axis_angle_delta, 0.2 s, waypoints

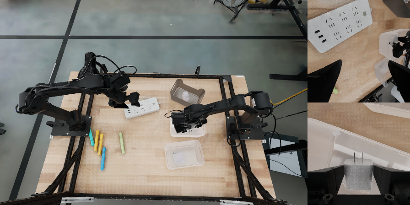R 3 -183 21, 2 -9 -100, -32 94 -9, 48. L 69 138 171, -9 -54 -84, -10 -83 55, 75. Camera -262 26 923, 43 0 -90, 2 -100 1

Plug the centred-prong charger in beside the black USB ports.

right position: 0.0 0.0 0.6; rotation: -0.54 -0.21 0.82 0.2; gripper: 0.4
left position: 0.8 -0.8 0.5; rotation: 0.35 0.80 0.48 10.5; gripper: 7.4
